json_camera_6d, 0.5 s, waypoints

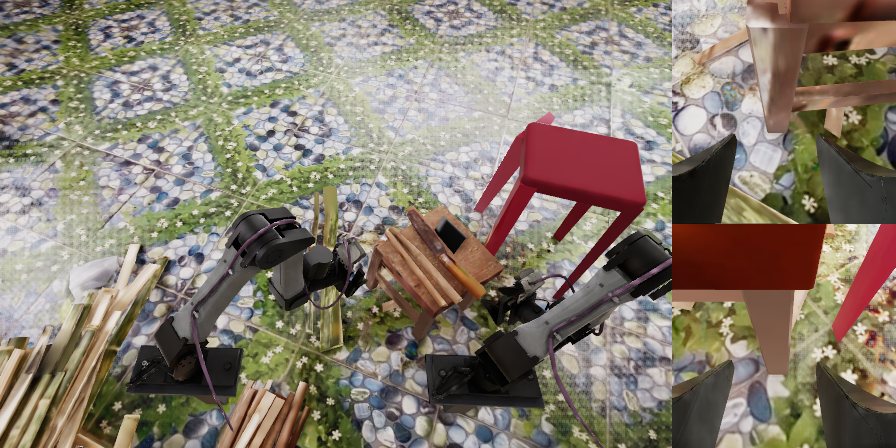R 417 190 998, -48 -49 73, 86 -42 28, 62. L 61 133 1053, 79 -19 58, 53 69 -49, 62. Camera 1093, -1 -57 -82
{"right": {"position": [0.417, 0.190, 0.998], "rotation": [-0.169, -0.761, -0.626, 0.860, -0.425, 0.285], "gripper": 0.062}, "left": {"position": [0.061, 0.133, 1.053], "rotation": [0.313, -0.695, -0.647, 0.526, 0.695, -0.491], "gripper": 0.062}}

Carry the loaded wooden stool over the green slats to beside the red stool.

{"right": {"position": [0.420, 0.184, 0.990], "rotation": [-0.199, -0.736, -0.647, 0.862, -0.445, 0.242], "gripper": 0.062}, "left": {"position": [0.066, 0.118, 1.043], "rotation": [0.298, -0.676, -0.674, 0.526, 0.706, -0.475], "gripper": 0.062}}
